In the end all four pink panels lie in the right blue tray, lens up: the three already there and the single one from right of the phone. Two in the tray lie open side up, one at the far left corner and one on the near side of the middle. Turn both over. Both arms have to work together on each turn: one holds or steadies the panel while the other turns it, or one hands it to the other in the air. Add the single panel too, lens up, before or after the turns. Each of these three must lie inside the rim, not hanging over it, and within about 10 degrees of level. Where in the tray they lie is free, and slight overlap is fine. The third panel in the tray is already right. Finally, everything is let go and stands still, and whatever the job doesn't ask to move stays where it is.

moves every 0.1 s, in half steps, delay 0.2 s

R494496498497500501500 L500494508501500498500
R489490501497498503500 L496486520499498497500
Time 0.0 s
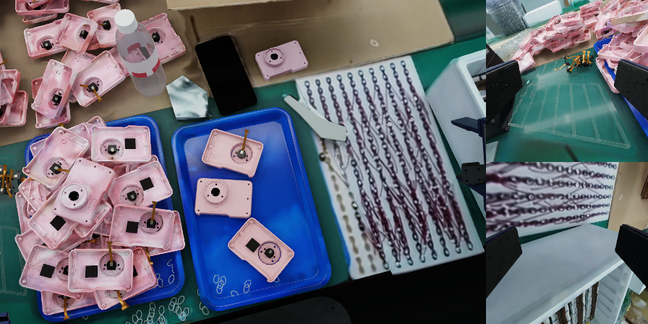C572 R584685315489583555478444580086e653648252 L388685267477537590595529512086e416669128

R477484499494498506500 L493474536498496493500
R468478496491498508500 L493462550499494489500
R457470497488496511500 L491454564500494485500
R449466495485496514500 L489448570501494484500e450536621
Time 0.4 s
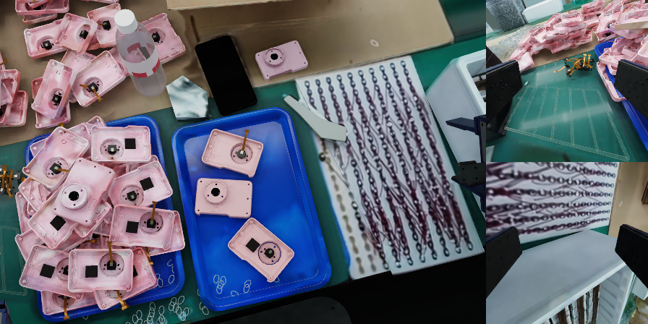C572 R579682313485585550480448583086e650649256 L387682273477541588596524514086e412674138

R440462492482496517500 L498442573499496483500
R434460490481494519500 L505438577497500482500
R432456489481494519500e452494548 L522438572494508479500
R430456489480494519500 L536434566494514479500
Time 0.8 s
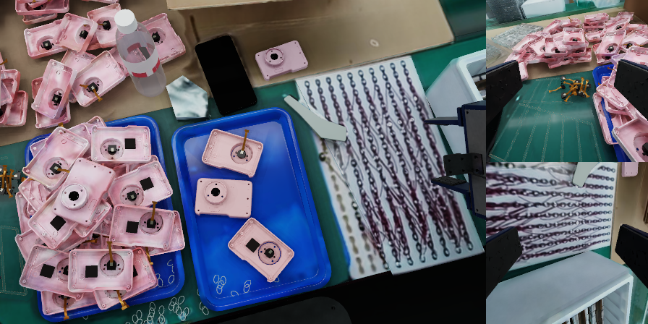C572 R566675310472589536483458589086e640650265 L388670288481545587598509517086e403679164

R428454488477494520500 L552446550492522479500
R426454488477494520500 L563454539491526481500
R430458489479494521500 L575464521490532484500
R434460490480496519500 L584472507490538484500
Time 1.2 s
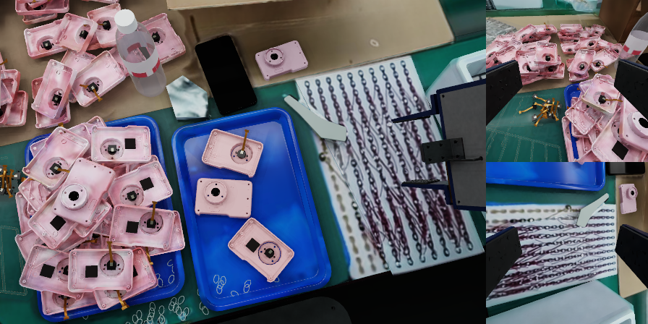C572 R550666307458589519484472595086e628649274 L400660300503552585600492501086e392675188

R440462490482496517500 L587482496490540484500
R444464491485496516500 L588482494492542487500
R454470494486496512500 L590482494492542487500
R462474494488496511500 L583482494492540487500
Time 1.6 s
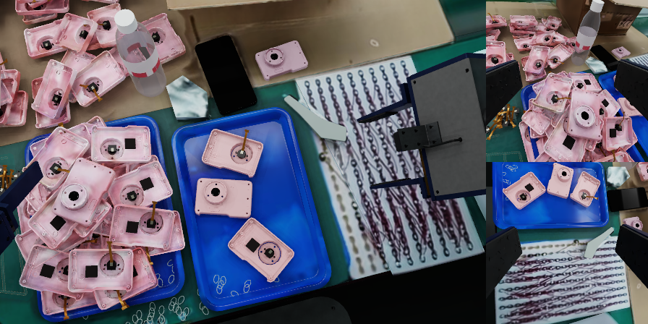C572 R537658304446584504484485597086e617649279 L420656299535556575594478473086e385669199

R473484498493498508500 L578484493492536487500
R485490502496500505500 L573484493491534489500
R493494502 L558488495494528492500
R499498504 L549488496496524492500
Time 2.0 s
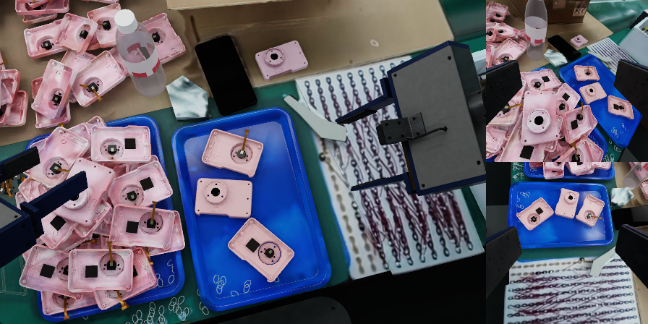C572 R531655302441581497482491598086e612648281 L438653298560556558580466450086e383664207

R503498505 L534492498497516495500
R503498505 L519492500499510497500
R501500504 L506498500
hold
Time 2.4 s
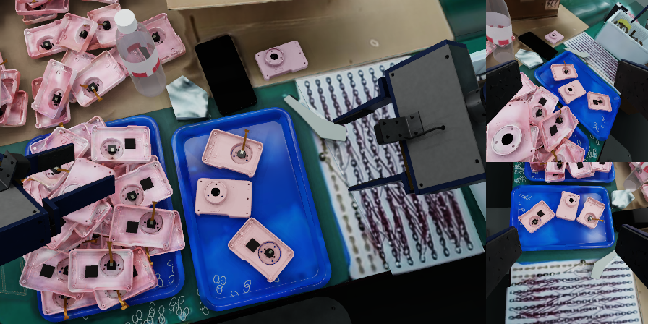C572 R530654302441581497482491598086e611648281 L446651297569554548571461441086e383661212

L496500501
L496500501
L496500501
hold
R488512505499504502500
R476524511499508502500
R456548520497516503500
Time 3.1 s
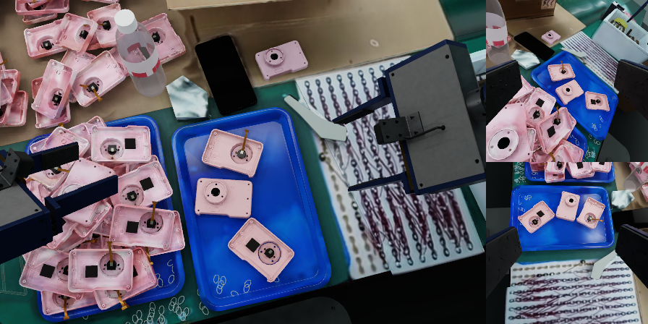C572 R529655303440580498484490598086e610650280 L447651297570554547570461440086e383661213

R439566527496522505500
R425582531494528506500
R415590537494530506500
R411594537494530506500
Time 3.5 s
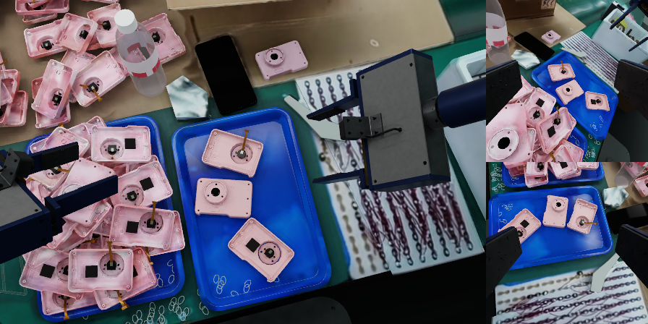C572 R517668309438578506500493600086e605657274 L447651297570554547570461440086e383661213

R411594537493532508500
R418588535494528506500
R426582529496524505500
R445564521497516503500
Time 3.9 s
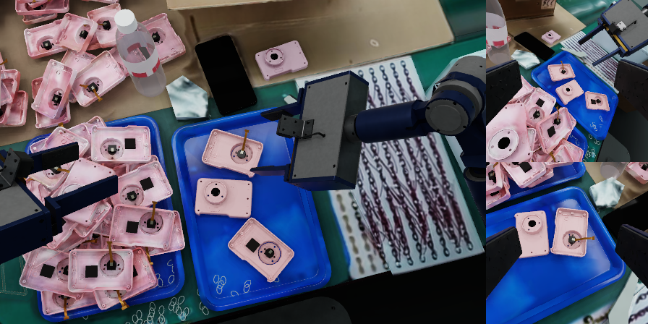C572 R498689317437576516523498597086e594665265 L447651297570554547570461440086e383661213

R462544513497510503500
R479524506
R492512500
R497506501
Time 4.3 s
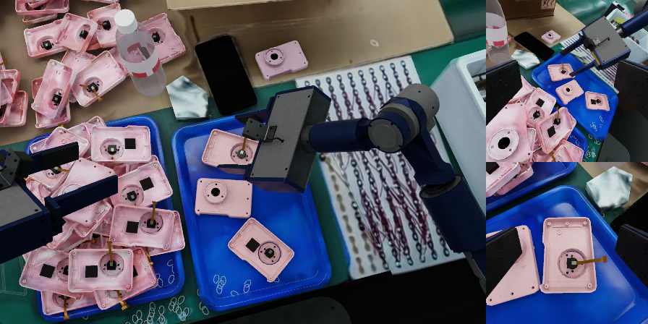C572 R489698321436574521532500595086e587668260 L447651297570554547570461440086e383661213

hold
hold
hold
hold
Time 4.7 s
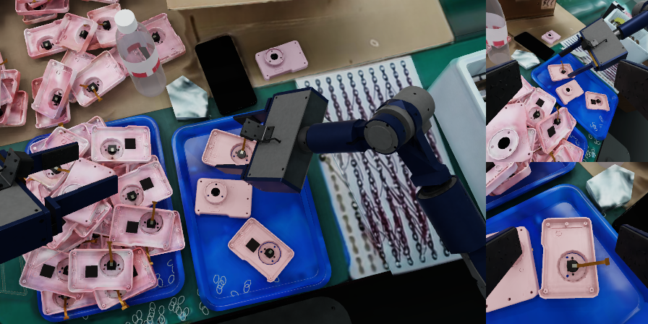C572 R489699321436574521532500595086e587668259 L447651297570554547570461440086e383661213

R498506499500498500493
R494514500500498500493
R489524503
R484532503
R482534505
R480534504
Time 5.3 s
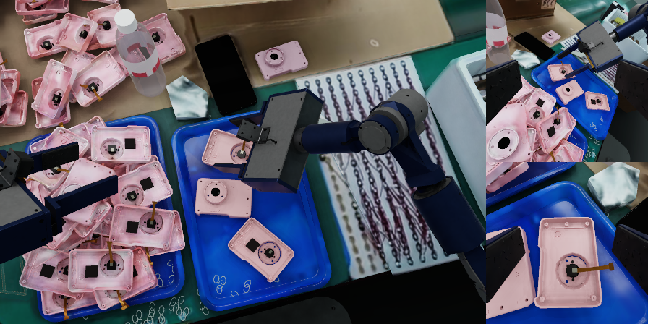C572 R487704322436574521531500595080e585668259 L447651297570554547570461440086e383661213

R484526503
R491516503
R495508503500498500476
R497504501500498500476
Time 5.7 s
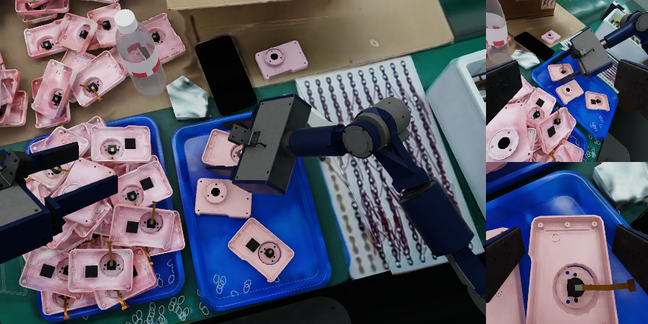C572 R484710323436574520531500595080e583668258 L447651297570554547570461440086e383661213

R500502500500500500490
R500500500500500500490
R500500500500500500490
hold
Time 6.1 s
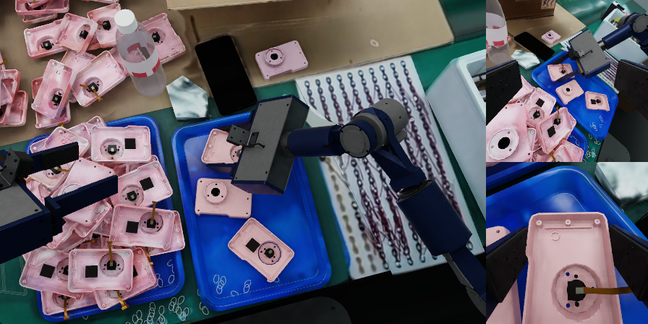C572 R483710323436574520530500595067e583668258 L447651297570554547570461440086e383661213

R500486500
R500474500
R501454498497502503490
R499438496491506508490
R500432487477514520490
R500430479465520533490
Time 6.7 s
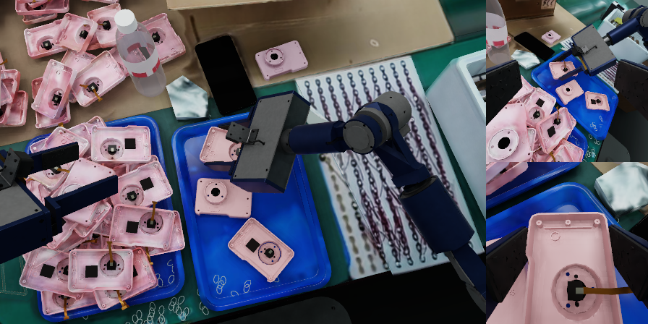C572 R483701322435573519532504595067e583668258 L447651297570554547570461440086e384661213

R502434473453526544490 L514504496493494487500
R501438469445530550490 L526508491489488476500
R504436466439534556490 L548516486481478454500
R503432463435536560490 L569522482473470437500
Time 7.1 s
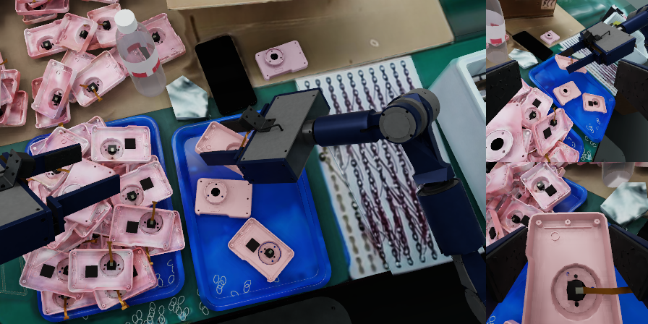C572 R483686317417555511541546578067e582672251 L449653297572550548569453445086e389666208

R504434461434536559490 L580526477468466427500
R506434468436536558490 L586530472464464420500
R503442470444532552490 L582534471466464422500
R501448469450528545490 L577532474466466427500
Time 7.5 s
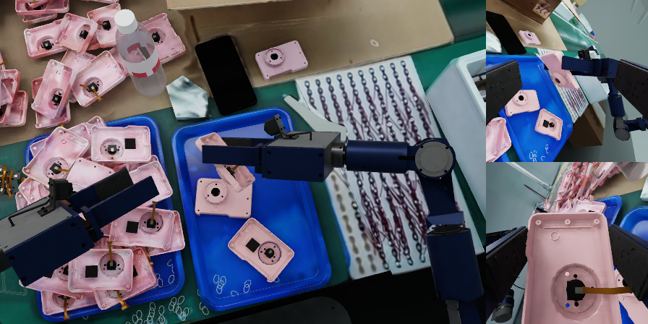C572 R484671309404520517525591533067e576677231 L465657292578521559542413476086e413678189

R503462478462520534490 L560524481472474441500
R502472486473514525490 L542518486480480458500
R502488494486508512490 L524512491490490478500
R501498498 L507504498497498495500
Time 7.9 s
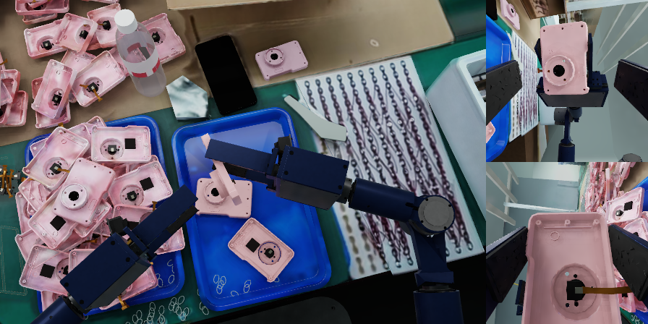C572 R484661305405501530501600502067e568676213 L479662288569502573503400500086e441679167

hold
hold
hold
hold
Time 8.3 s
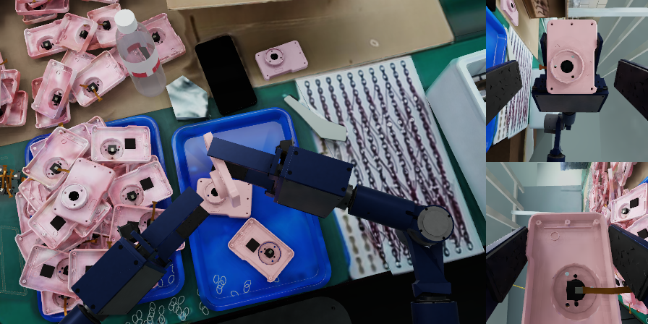C572 R484661304405500531500600500067e567675210 L480662288568500573500400501086e447678164

L505498504
L510496507501498498500
L521494515
L527494521
L531496522
L533498521
